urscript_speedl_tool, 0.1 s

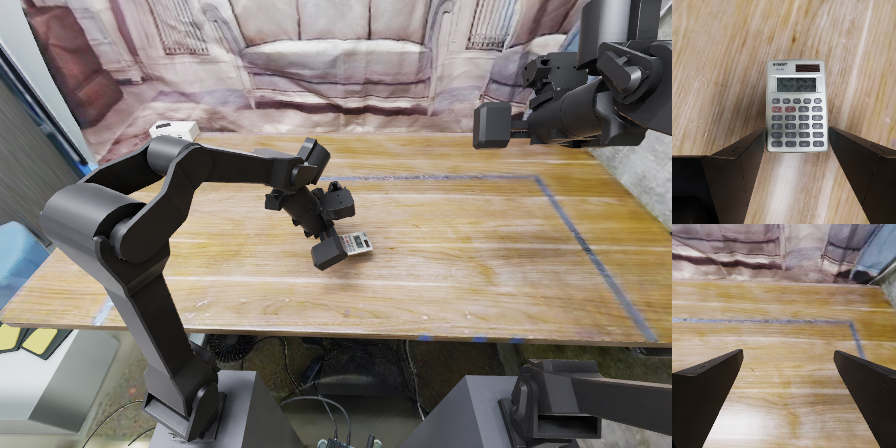R 290 258 440, 3 65 76, 100 -1 -3, 86. L -8 493 411, 44 89 10, 25 -1 -97, 53. Camera 547, -1 72 69, 100 2 0

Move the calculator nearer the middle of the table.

speedl(in_tool([0.000, 0.000, 0.000, 0.00, 0.00, 0.00]), a=5) # right
rq_move(1) # right
speedl(in_tool([-0.021, -0.002, 0.041, 0.02, 0.01, 0.01]), a=5) # left
rq_move(119) # left
